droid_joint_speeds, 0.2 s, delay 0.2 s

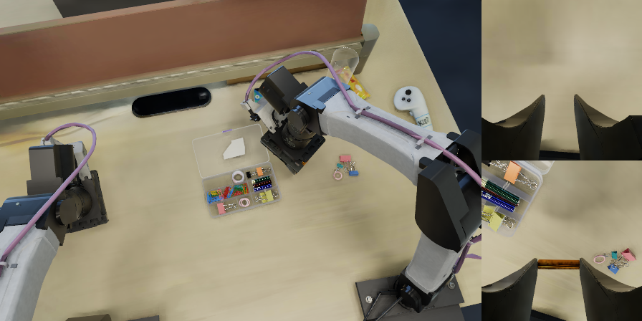R joints 31 109 83 -57 -1 -8, 300 -131 85, 10 9 -99, 63 -77 0, 44. L joints -3 70 48 -46 -4 -8, 241 303 109, 39 5 -92, 11 -99 0, 30. Camera 3 43 868, 38 -6 -92, -16 -99 0

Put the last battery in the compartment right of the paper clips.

[0.23, 0.13, 0.09, 0.07, 0.15, 0.78, 0.62, 0.00, 0.00, 0.00, 0.00, 0.00, 0.00, 0.65]
